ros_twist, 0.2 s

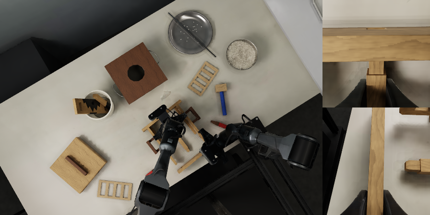R 102 -74 54, -9 55 -83, 99 13 -2, 12. L 271 -8 19, 9 -1 -100, 11 -99 2, 16. Camera 247 52 1331, 8 -5 -100, -52 -86 0

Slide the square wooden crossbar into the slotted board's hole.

right_twist: {linear: {x: -0.003, y: 0.000, z: -0.001}, angular: {x: 0.00, y: 0.00, z: 0.00}}
right_gripper: {position: 0.000}
left_twist: {linear: {x: -0.001, y: -0.001, z: 0.001}, angular: {x: 0.00, y: 0.00, z: 0.00}}
left_gripper: {position: 0.000}
